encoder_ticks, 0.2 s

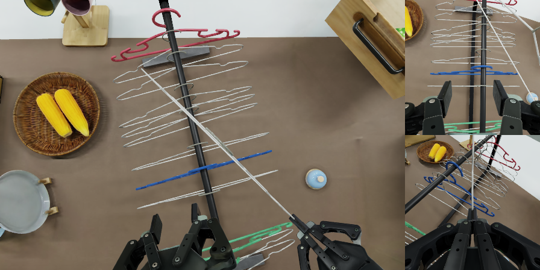R joints 22 -54 4 -156 27 151 -38, 384 -167 384, 62 50 -61, 70 -71 12, 3. L joints 0 -19 -42 -94 8 101 -56, 411 41 498, 52 3 -85, 24 -96 12, 54. Camera 467 2 874, 16 0 -99, -2 -100 0
2303,1439,2090,273,2356,3769,1617,3,2047,1830,1567,984,2141,3202,1409,54

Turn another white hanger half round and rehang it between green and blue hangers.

2175,1424,2381,271,2352,3841,1908,0,2084,1941,1463,1100,2229,3132,1241,54
